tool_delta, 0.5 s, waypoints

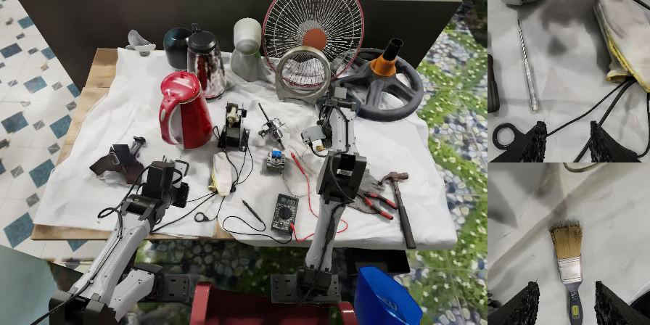R 328 909 602, 13 98 15, -23 -11 97, 40. L -181 837 378, 15 79 59, 97 1 -26, 32. Camera 968, 2 87 49, 100 -2 0

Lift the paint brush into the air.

R477508533501492501500 L500500500500500500501
